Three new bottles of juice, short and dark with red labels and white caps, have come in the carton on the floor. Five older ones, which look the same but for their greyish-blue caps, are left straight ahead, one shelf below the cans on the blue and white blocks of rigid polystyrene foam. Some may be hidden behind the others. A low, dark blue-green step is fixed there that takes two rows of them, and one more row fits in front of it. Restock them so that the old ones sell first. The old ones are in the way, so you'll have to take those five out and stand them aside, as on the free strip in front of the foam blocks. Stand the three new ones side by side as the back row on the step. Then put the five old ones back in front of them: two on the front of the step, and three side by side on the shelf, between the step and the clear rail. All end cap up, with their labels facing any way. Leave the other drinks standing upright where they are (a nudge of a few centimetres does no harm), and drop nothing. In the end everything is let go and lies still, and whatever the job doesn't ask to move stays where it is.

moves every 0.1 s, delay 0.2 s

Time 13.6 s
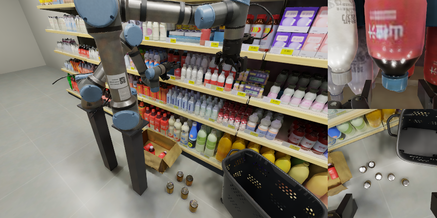C533 R578566421515598509556500417088 L530586565571493570430500571054

L504500504
hold
hold
L500500500500500500460
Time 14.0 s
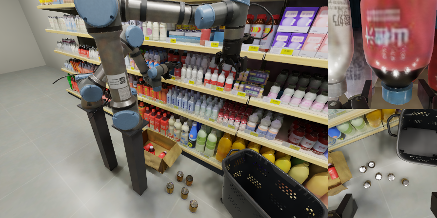C533 R578566421515598509556500417088 L534586568571493570430500571054

L500500500500500500460
L500500500500500500460
L500500500500500500463
L499487500500500500467
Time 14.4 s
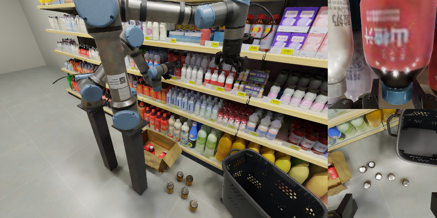C533 R578566421515598509556500417088 L534586568571493570430500571035

L499473500500500500467
L498461499500500499467
L498460498
L489473489
